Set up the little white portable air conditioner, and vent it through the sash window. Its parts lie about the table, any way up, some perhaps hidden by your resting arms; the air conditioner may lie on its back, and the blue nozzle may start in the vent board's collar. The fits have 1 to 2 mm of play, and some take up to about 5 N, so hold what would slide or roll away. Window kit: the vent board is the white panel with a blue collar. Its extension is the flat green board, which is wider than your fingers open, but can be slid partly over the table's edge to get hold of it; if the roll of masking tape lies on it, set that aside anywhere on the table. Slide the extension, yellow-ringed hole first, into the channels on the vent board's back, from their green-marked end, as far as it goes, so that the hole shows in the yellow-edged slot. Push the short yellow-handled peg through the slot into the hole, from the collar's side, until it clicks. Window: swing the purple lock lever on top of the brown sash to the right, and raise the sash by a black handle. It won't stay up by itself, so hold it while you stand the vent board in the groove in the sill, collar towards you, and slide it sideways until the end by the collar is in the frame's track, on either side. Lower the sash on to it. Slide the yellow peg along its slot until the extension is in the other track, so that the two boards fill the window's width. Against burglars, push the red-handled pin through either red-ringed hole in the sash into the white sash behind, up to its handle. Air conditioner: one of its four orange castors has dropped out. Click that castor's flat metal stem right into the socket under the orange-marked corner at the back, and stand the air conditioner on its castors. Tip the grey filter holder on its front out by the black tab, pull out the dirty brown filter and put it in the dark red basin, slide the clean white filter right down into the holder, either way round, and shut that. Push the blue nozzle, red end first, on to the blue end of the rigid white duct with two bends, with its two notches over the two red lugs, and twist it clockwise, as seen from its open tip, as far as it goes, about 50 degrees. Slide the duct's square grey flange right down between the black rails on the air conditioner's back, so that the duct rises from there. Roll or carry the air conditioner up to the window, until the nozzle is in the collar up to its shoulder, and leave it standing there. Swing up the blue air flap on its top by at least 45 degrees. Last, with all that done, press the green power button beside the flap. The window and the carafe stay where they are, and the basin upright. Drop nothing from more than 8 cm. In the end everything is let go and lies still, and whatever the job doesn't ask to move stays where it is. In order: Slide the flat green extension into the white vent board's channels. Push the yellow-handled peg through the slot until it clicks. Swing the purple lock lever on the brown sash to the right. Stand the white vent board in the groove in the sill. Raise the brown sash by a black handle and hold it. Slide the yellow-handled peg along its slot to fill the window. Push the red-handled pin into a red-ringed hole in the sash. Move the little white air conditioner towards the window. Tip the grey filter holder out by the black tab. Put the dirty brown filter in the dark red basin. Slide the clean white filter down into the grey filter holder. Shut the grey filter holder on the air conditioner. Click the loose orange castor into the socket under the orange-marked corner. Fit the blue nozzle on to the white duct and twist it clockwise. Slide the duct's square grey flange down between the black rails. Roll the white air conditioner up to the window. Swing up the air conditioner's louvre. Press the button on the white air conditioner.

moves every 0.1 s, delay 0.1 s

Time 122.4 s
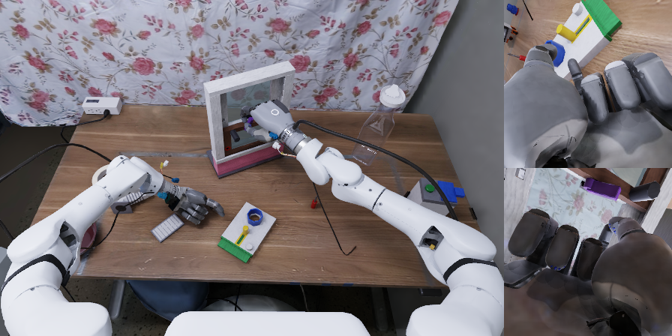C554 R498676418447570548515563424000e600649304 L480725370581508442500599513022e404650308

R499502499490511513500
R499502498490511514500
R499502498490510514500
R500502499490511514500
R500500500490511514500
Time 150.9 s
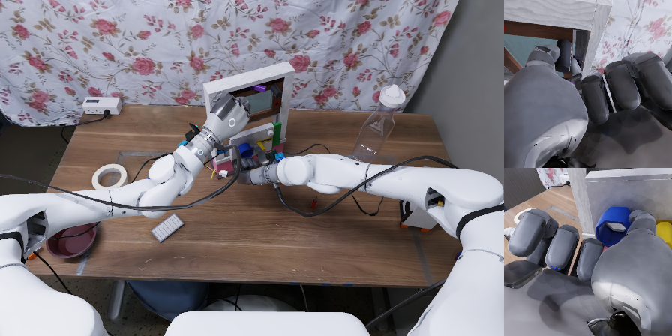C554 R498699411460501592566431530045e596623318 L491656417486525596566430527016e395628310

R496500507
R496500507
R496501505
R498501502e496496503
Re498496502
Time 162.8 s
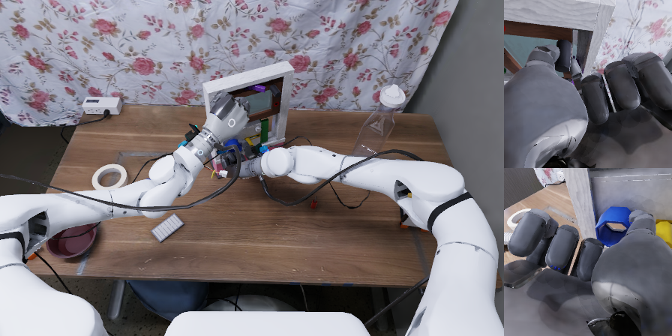C554 R489704418461504592565431531044e584626324 L490657418486524596565430528016e395629310

L500510500
L500508500
L500508500
L500508500
L500509500
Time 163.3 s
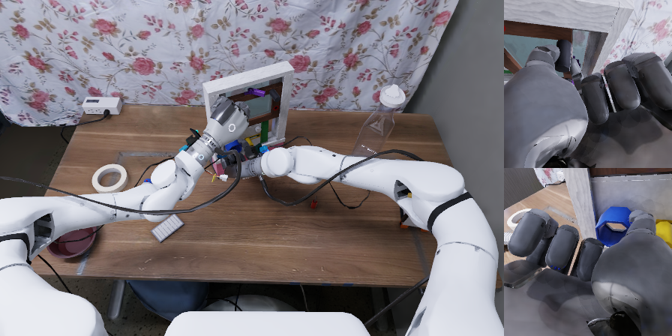C554 R489704418461504592565431531044e584626324 L490661418486524596565429527016e396631310

L500509500
L500510500
L500509500
L500509500
L500509500
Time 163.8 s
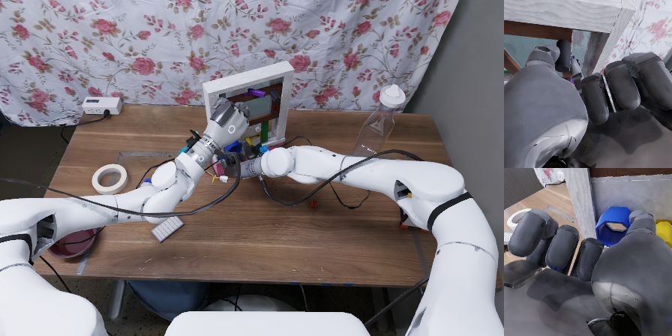C554 R489704418461504592565431531044e584626324 L490661418486523596565429526016e396632310

L500509500
L500509500
L500509500
L500509500
L500509500
R500499500500500500519 L500509500
R500498500500500500519 L500509500
R500498500500500500517 L500509500
R504500503 L500509500
R508501504 L500509500
R508502504 L500509500
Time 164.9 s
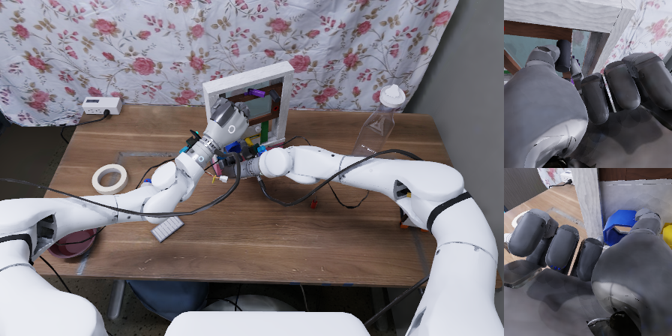C554 R487702417460504592566432531057e584626324 L490661418486523596565429526016e396632310

R507502503 L500509500
R506502502 L500509500
R504502501 L500509500
R502501501 L500509500
L500509500
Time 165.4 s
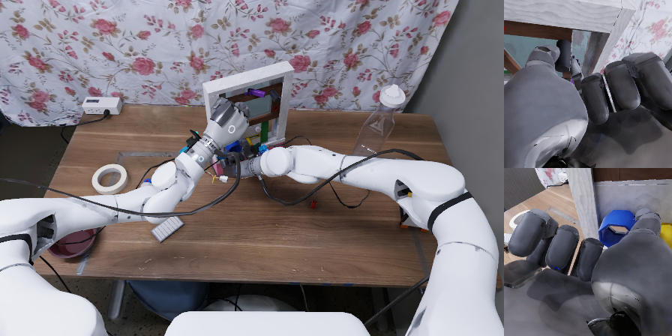C554 R489703418461504592566431531057e585626323 L490661418486523596565429526016e396632310

L500509500
L500509500
L500509500
R506500486 L500509500
R512499472 L500509500
R511500472 L500509500
R511493479498502499500 L500509500
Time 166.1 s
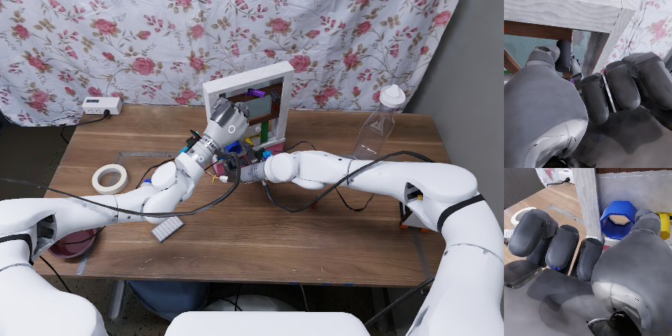C554 R492703412461504592566431530057e589624322 L490661418486523596565429526016e396632310

R514486484496505498500 L500509500
R514482496494509496500 L500509500
R512483508494511496500 L500509500
R504485511496507497500 L500509500
R501495508497505498500 L500509500
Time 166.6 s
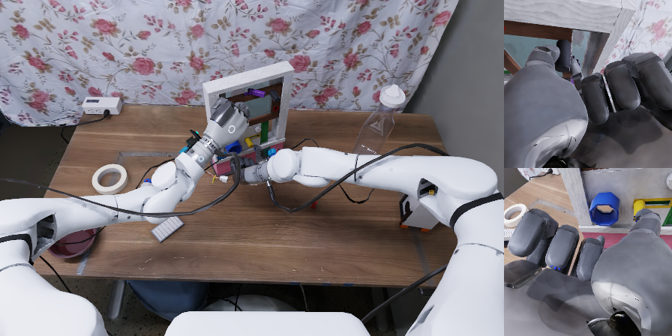C554 R500699409474515595566430529057e592619321 L490661418486523596565429526016e396632310

R503503507498505498500 L500509500
R503505506498504498500 L500509500
R502505504498503499500 L500509500
R502505504498503499500 L500509500
R501505503498503499500 L500509500
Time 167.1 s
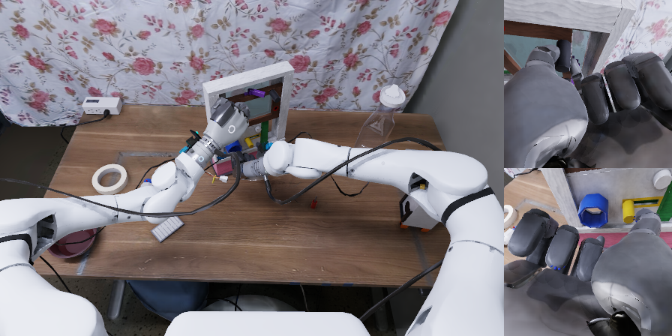C554 R502701411482520596565429527057e588618323 L490661418486523596565429526016e396632310

R501505503498503499500 L500509500
R500504502498503499500 L500509500
R499502501 L500509500
R497500501 L500509500
R498499500 L500509500
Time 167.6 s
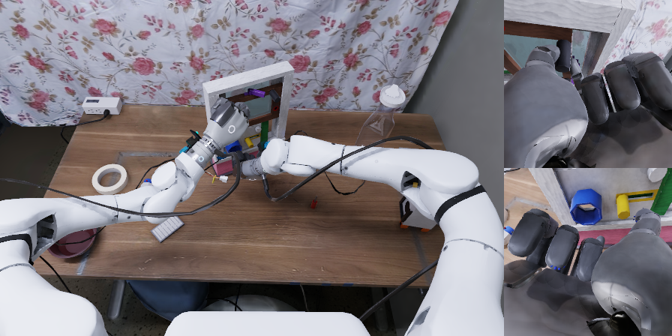C554 R503703413487524596565429526057e586619324 L490661418486523596565429526016e396632310

R498500500 L500509500
R498500500 L500509500
R498499499 L500509500
R498499500 L500509500
L500509500
L500509500
L500509500
L500509500
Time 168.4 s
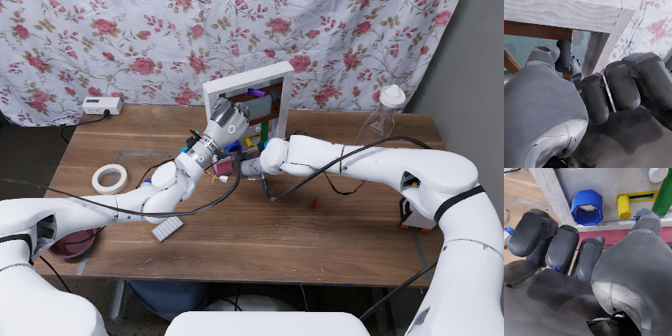C554 R503702413487524596565429526057e585619324 L490661418486523596565429526016e396632310

R500501505500499500475 L500509500
R499502510500499501475 L500509500
R500504514499499500490 L500509500
R500506514 L500509500
R500505515 L500509500
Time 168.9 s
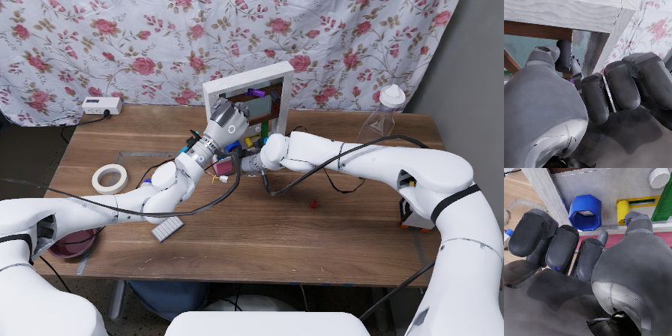C554 R502703416485524596565430528033e583619325 L490661418486523596565429526016e396632310

R500504514 L500509500
R500505512 L500509500
R500504509 L500509500
R500504507 L500509500
R500503506 L500509500
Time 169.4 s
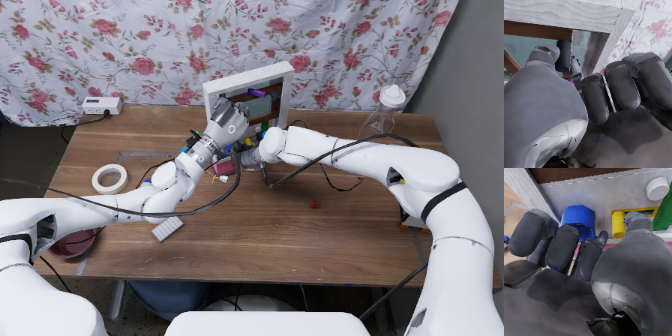C554 R502704422485524596565429528033e579620326 L490661418486523596565429526016e396632310

R500503506 L500509500
R500503507 L500509500
R500503506 L500509500
R500502503 L500509500
L500509500
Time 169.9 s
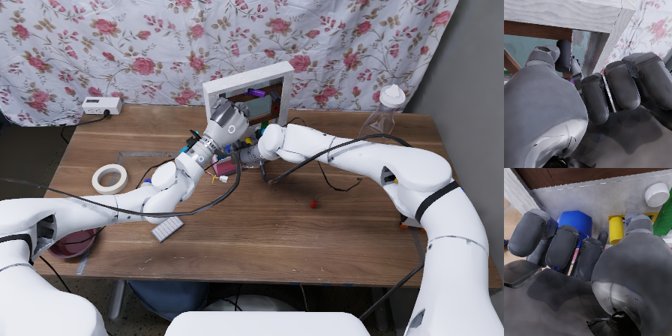C554 R501705425485525596565429528033e577621327 L490661418486523596565429526016e396632310

L500509500
L500509500
L500509500
L500509500
L500509500
L500509500
R500501500500500501466 L500509500
R500501500500500501466 L500509500
R501500500500500500489 L500509500
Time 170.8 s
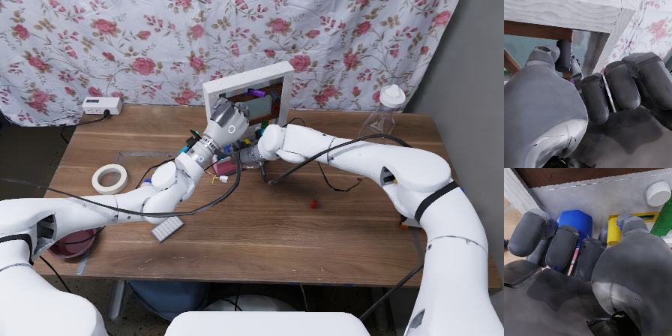C554 R501705425485524596565430528014e577621327 L490661418486523596565429526016e396632310

R501500500500500500489 L500509500
R501500500500500500489 L500509500
L500509500
L500509500
L500509500
L500509500
L500509500
L500509500
L500509500
L500509500
R503500502 L500509500
R506500504 L500509500
R506500504 L500509500
R509500505 L500509500
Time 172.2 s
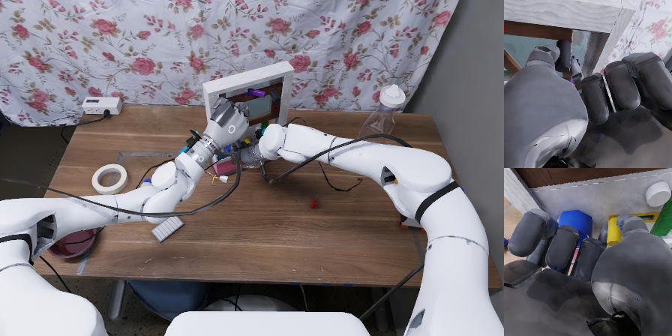C554 R501705425484525596565430529014e577621327 L490661418486523596565429526016e396632310

R511500505 L500509500
R512500506 L500509500
R514500506 L500509500
R515500507 L500509500
R515500507 L500509500
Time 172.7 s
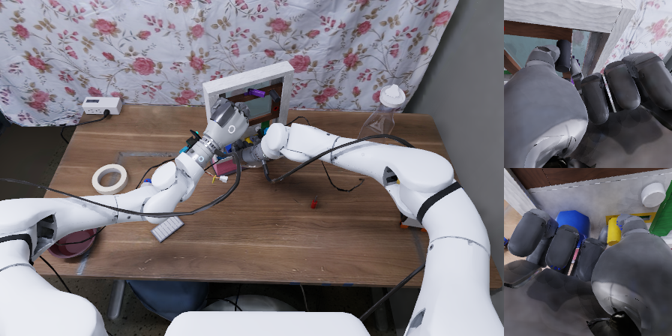C554 R502705426483525595565430530014e578621327 L490661418486523596565429526016e396632310

R514500506 L500509500
R515500507 L500509500
R515500506 L500509500
R514500506 L500509500
R514500506 L500509500
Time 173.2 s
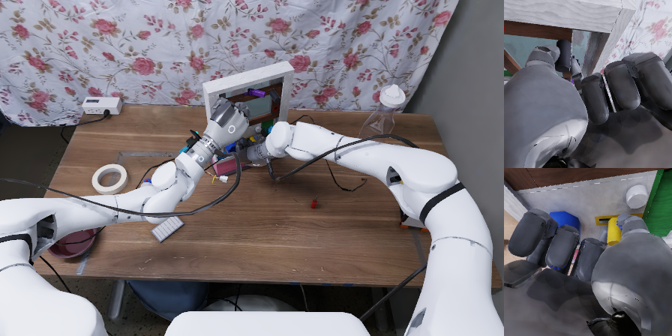C554 R506705427484525595565430529014e579621326 L490661418486523596565429526016e396632310

R511500505 L500509500
R513500506 L500509500
R514500506 L500509500
R514500506 L500509500
R514500506 L500509500
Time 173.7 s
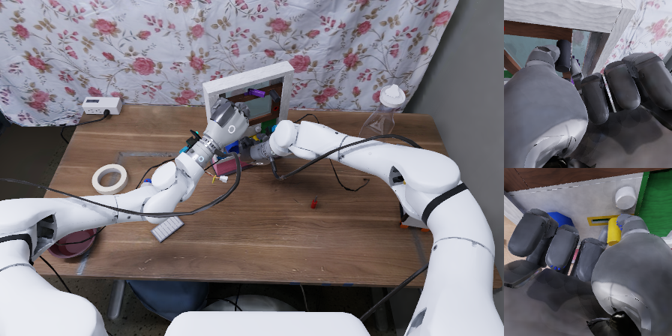C554 R508705428483525595565430530014e580621326 L490661418486523596565429526016e396632310

R511500504 L500509500
R509500504 L500509500
R507500503 L500509500
R505500502 L500509500
R505500502 L500509500
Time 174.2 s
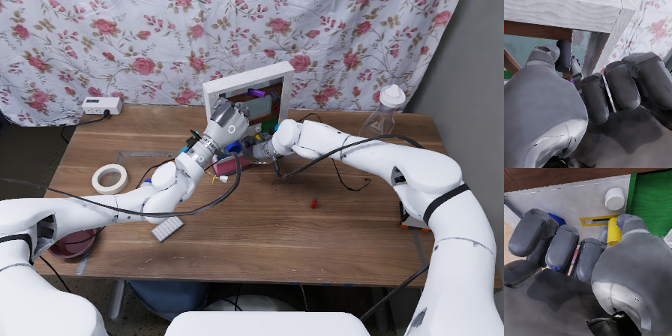C554 R510705429484525596565430529014e581621326 L490661418486523596565429526016e396632310

R505500502 L500509500
R505500502 L500509500
R504500501 L500509500
R503500501 L500509500
R502500501 L500509500
R502500501 L500509500
R502500501 L500509500
R500500501 L500509500
R498500501 L500509500
R498500500 L500509500
L500509500
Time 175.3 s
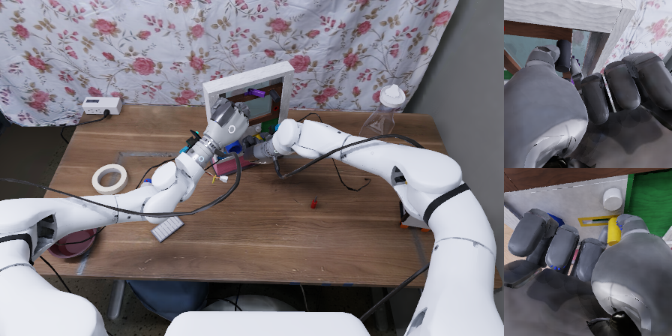C554 R511705430485525596565430529014e581621326 L490661418486523596565429526016e397632310

L500509500
L500509500
L500509500
L500509500
L500509500
L500509500
R499500500500500500519 L500509500
R498499501500500500519 L500509500
R498499501500500500516 L499509500
R493498498 L499509500
R491498497 L500509500
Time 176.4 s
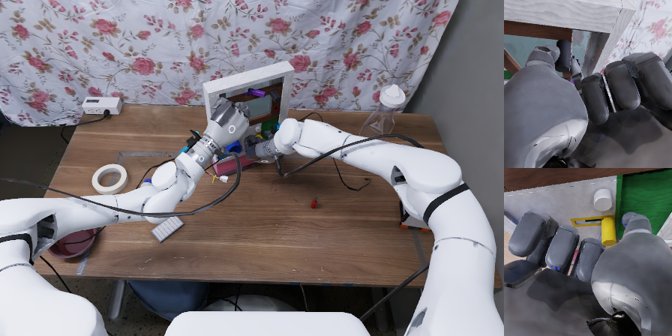C554 R513706431487525596565429527027e581621326 L490661418486523596565428526016e397632311

R491498497 L500509500
R492498498 L499509500
R494498498 L499509500
R496499499 L500509500
R498499500 L500509500
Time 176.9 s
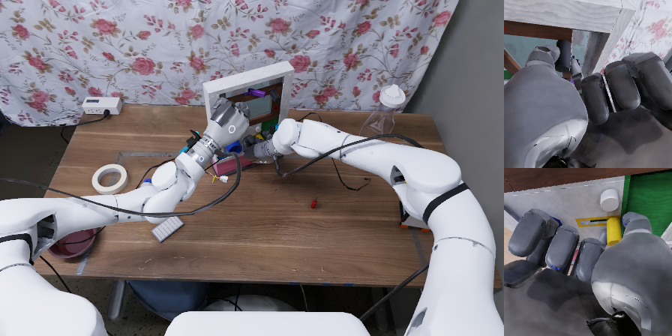C554 R511705430485525596565429528028e581621326 L490661418486523596565428526016e397632311

L500509500
L500509500
L499509500
L499506500498500501519
L499504500498500501519
L499504500499500501514
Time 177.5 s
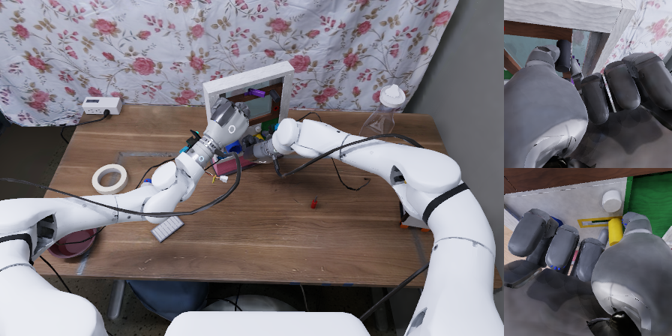C554 R511705430485525596565429528028e580621326 L491661417487523596565429526022e397632310

L494502502
L493503503
L493504503
L493504503
L493504503
L494503503
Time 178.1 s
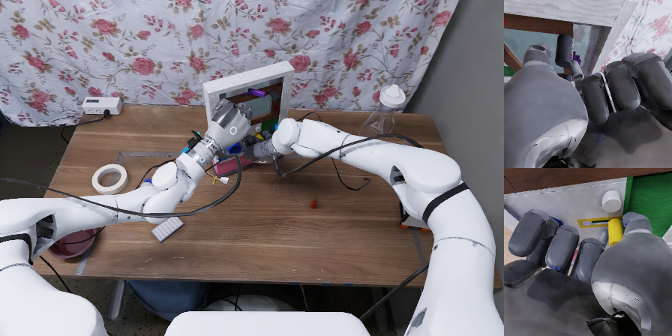C554 R511705430485525596565429528028e580621326 L491661417487523596566429526029e396632310

L496502502
L498501501
hold
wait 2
R503497485500500500509 L501498490
R505493471500500500509 L503495479
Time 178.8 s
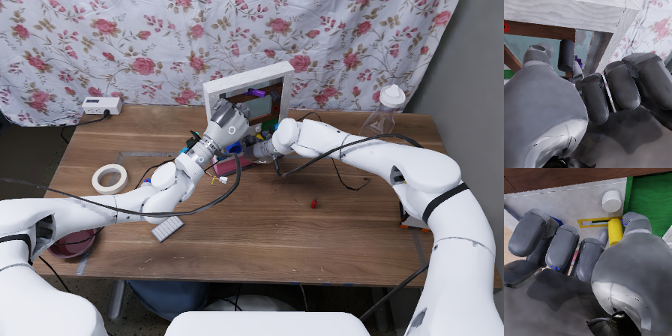C554 R511705429485525596565430528030e582621325 L490662417486524596566429527029e396632310

R506493471500500500505 L505495478
R509497472500503502500 L506494474
R512501470500506504500 L506492470
R515508472500510508500 L505494479
R516514476499513510500 L503498492
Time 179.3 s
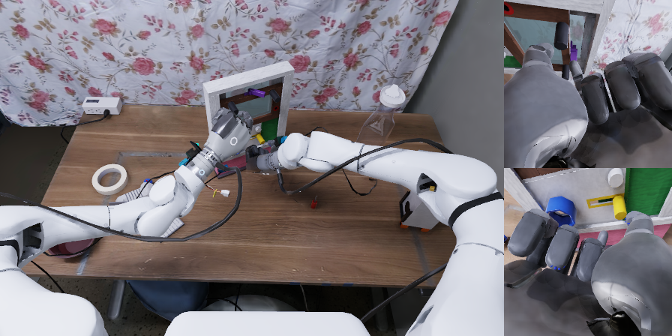C554 R514703416490523597570433523036e593619321 L492659405486524596566430527030e392631306

R519519477498515511500
R519519478499515511500 L501499499
R519519478499515511500 L501499499
R518519477498515511500 L501499499
R517518477499515511500
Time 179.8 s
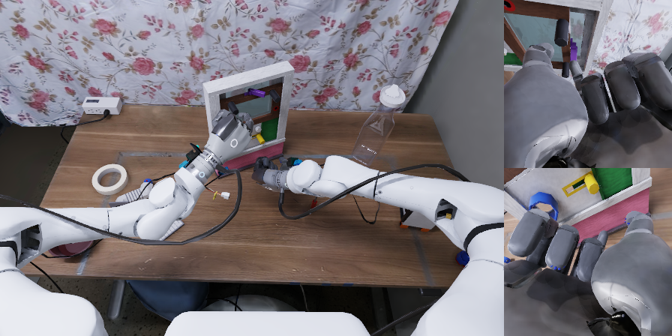C554 R523710406511524596586448503036e603628312 L492659404486524596566430527030e392631306

R517518478499515511500
R518519477498515511500
R519519478499515511500
R518518478499515511500
R518520476498515511500
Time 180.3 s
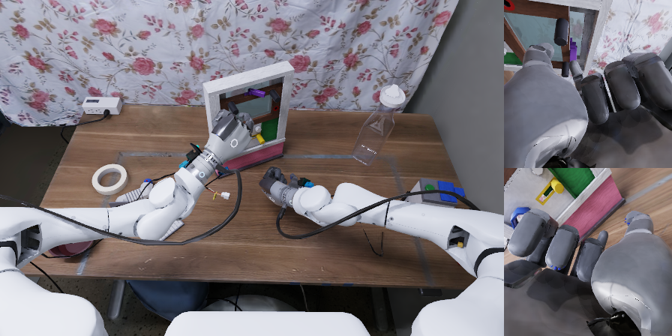C554 R531717397531529590592466479036e609637303 L492659404486524596566429527030e392631306

R518519477499515511500
R518519477499515511500
R518520476498515512500
R518519476498515512500
R512513484499509506500
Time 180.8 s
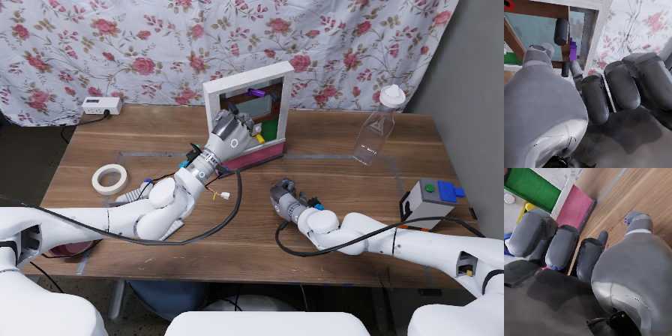C554 R540724388547538579588485455036e613644294 L492659404486524596566429527030e392631306

R510512485499508505500
R511510487499509507500
R512512485499509507500
R508508490499505503500
R505506491499504503500
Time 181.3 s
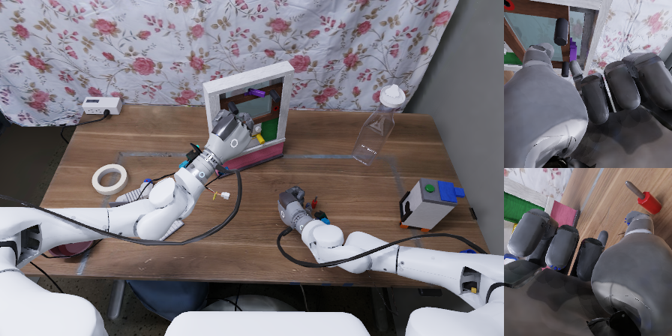C554 R545729382554545571581494442036e614647288 L492659404486524596566429527030e392631306

R506505493500505503500
R507506492499505503500
R506506492499504503500
R506505494500504503500
R506505493500504503500
